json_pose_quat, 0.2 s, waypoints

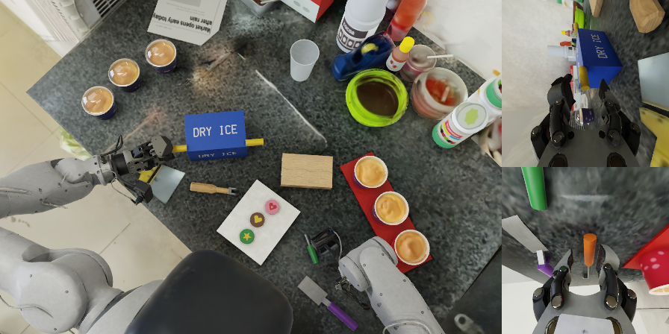R 347 -214 24, -2 -8 -100, 93 -36 1, 44. L 343 354 91, 80 -59 -16, -22 -4 -97, 45. Camera 182 -13 1174, 22 15 -97, 56 -83 0
{"right": {"position": [0.347, -0.214, 0.024], "rotation": [0.027, 0.824, 0.565, -0.030], "gripper": 0.044}, "left": {"position": [0.343, 0.354, 0.091], "rotation": [0.244, -0.398, 0.647, -0.602], "gripper": 0.045}}

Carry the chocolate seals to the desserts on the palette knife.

{"right": {"position": [0.345, -0.220, 0.055], "rotation": [0.015, 0.822, 0.569, -0.006], "gripper": 0.045}, "left": {"position": [0.322, 0.368, 0.094], "rotation": [0.214, -0.438, 0.659, -0.573], "gripper": 0.049}}
